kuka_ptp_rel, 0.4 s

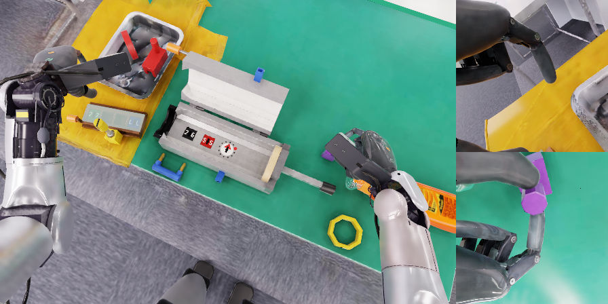R joints -41 6 16 -34 52 10 -10, 519 -74 70, 8 61 -79, 100 -5 6, 18, tips 44 123 89, 49 121 144, 32 95 72, 10 104 72, -13 111 70. L joints -13 19 28 -92 -64 -50 21, 386 555 116, 7 6 -100, -66 -74 -9, 63, tips 47 -108 133, 47 -148 153, 18 -97 70, -3 -104 71, -18 -108 68. Camera 203 77 759, 25 12 -96, 45 -89 0

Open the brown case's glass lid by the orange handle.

R: PTP_REL {A1 -0.23, A2 -1.47, A3 5.65, A4 -0.30, A5 -5.90, A6 -1.22, A7 1.45}
R: GRIP(8.7)
L: PTP_REL {A1 13.38, A2 2.62, A3 8.97, A4 -0.72, A5 1.57, A6 4.27, A7 -11.06}
L: GRIP(69.0)
L: SET_thumb({thumb_x 0.3, thumb_y 1.3, thumb_z 1.0})
L: SET_index({index_x 0.1, index_y -1.0, index_z 0.1})
